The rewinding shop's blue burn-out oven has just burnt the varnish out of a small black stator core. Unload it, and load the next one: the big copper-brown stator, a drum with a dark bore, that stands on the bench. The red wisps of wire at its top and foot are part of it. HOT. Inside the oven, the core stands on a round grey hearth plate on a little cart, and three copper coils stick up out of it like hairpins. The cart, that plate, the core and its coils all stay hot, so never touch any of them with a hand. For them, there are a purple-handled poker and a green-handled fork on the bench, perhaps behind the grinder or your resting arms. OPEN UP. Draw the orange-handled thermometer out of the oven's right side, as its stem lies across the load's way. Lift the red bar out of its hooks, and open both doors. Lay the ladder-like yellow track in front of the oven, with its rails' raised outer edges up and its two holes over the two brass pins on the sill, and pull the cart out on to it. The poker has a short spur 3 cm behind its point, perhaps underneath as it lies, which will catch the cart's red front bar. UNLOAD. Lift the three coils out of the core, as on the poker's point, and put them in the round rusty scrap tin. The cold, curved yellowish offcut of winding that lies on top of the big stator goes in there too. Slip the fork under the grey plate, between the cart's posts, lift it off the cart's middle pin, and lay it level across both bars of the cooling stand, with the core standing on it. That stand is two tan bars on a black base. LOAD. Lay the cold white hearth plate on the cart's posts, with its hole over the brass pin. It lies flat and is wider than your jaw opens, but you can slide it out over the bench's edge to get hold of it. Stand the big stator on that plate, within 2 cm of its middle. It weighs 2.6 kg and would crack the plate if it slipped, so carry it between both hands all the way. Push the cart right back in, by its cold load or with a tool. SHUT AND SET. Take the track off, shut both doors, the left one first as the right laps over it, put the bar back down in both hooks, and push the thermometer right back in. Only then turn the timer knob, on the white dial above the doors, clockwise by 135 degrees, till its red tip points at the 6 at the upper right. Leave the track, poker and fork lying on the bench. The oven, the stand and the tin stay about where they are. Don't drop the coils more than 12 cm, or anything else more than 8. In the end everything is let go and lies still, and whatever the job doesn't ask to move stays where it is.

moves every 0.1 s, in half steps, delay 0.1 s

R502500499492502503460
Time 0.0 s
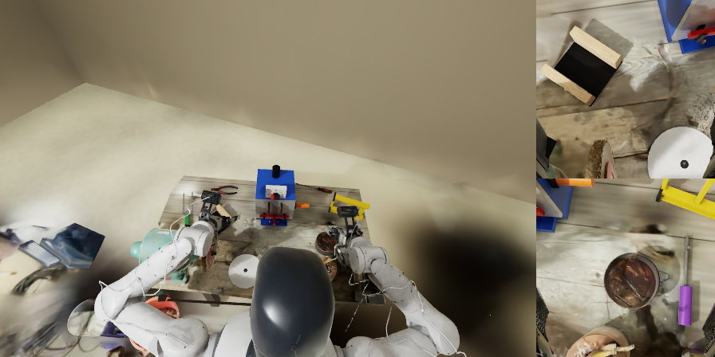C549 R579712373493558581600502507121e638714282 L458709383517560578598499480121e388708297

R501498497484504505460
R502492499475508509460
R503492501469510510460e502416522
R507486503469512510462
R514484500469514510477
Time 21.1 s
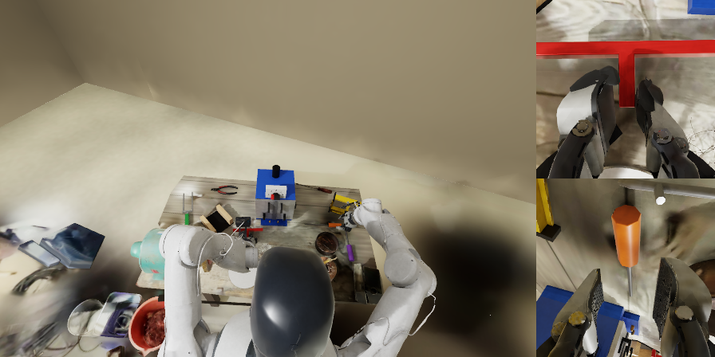C549 R597760403477593530493529405039e610671311 L481763385496569573600500506012e449649320

L481522493500498500490
L480524491
L489516493
L493514497
L500514500
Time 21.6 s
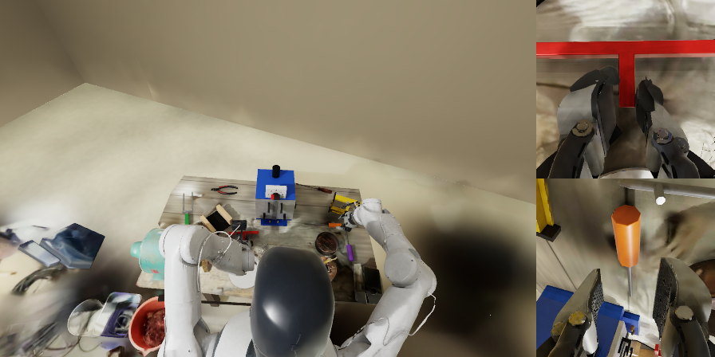C549 R597760403477593530493529405039e610671311 L477767383495569572600500507012e448651322

L500516500
L501514502
L500514500
L500512500
L500508500
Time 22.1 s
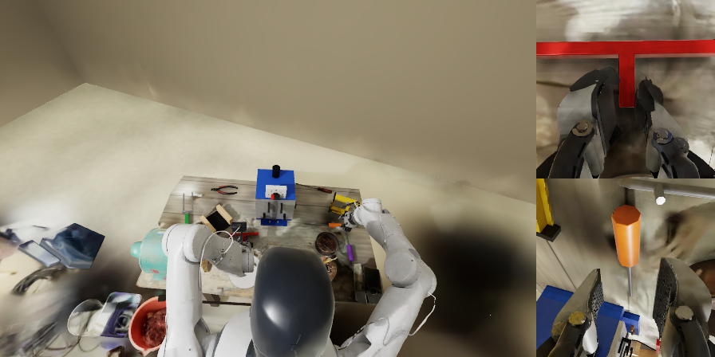C549 R597760403477593530493529405039e610671311 L477771383495569572600500507012e449654324

L502504499500500500528
L501504497498500501528
L501504497498500501523
L500502500500500500506
hold
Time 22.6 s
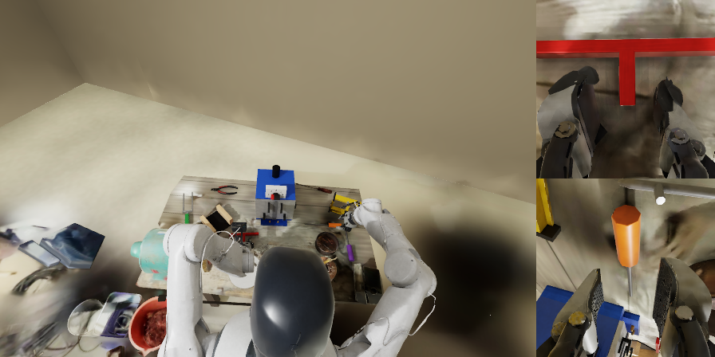C549 R597760403477593530493529405039e610671311 L477771383495569572600501507039e449654324

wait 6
R480494498501494494493 L502484485
R459488495504490488493 L503468467
R436480493509484485495 L505462464
R428478491511480484500 L505466466
R435480491509482485500 L505472473
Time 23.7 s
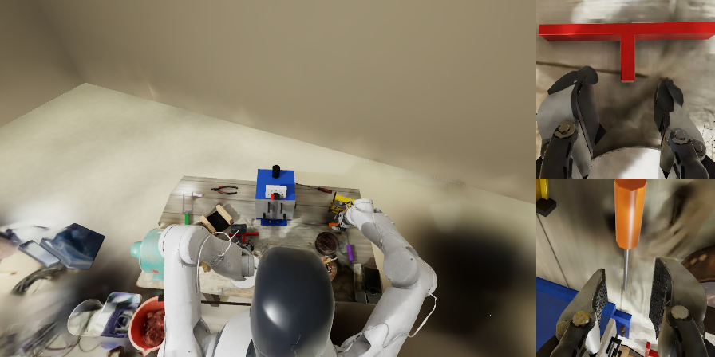C549 R589757402484593533503533406033e607666310 L477766378494569572600501507039e448650322

R436480493509484485500 L503486486
R432478493512482481500 L502494496
R434478492511482484500
R434478490509482485500
R434478492512482481500
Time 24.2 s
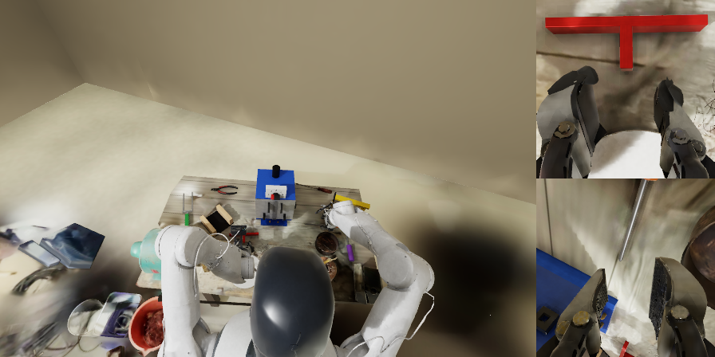C549 R574752401492592539522540411033e599658308 L477764376495569573600500507039e447648319

R435480494510484482500
R436480493510484482500
R434476492512482481500
R439480494511484484500
R440478495510484482500
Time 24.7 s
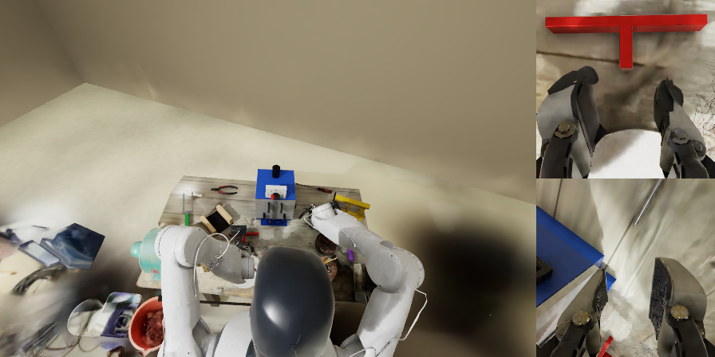C549 R558747399501588548541543420033e589652307 L477764375495569572600500507039e447648319

R436476493511482476500
R444480493510484482500
R445480492510484482500e467492497
R442474494513482475500e460492497
R449482494509486485500
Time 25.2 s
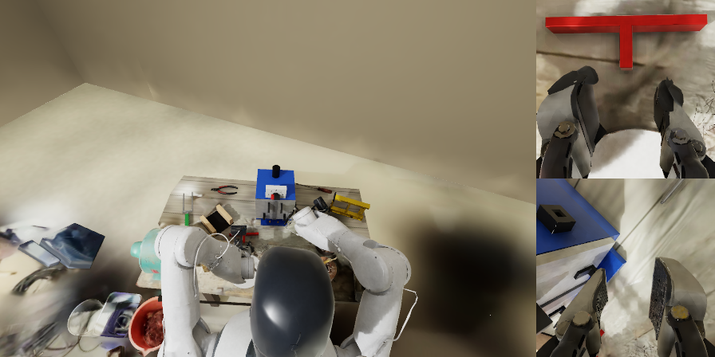C549 R545741398510581557559541431033e578648306 L477764375495569572600500507039e447648319

R454482494508484483500
R450474496510480475500
R442474494513476473500
R451476498514476474500
R461482498514474474500
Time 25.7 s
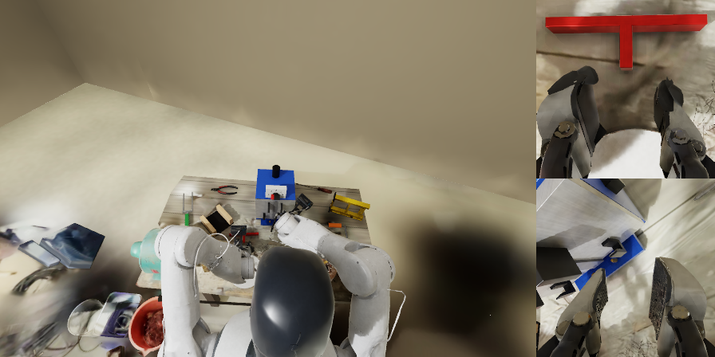C549 R532736397515573567577533446033e568646304 L477764375495569572600500507039e447648319

R467484500514474474500
R474488500516476476500e495502503
R474490500516474476500e504506507
R476498499513474480500
R479496501515474479500
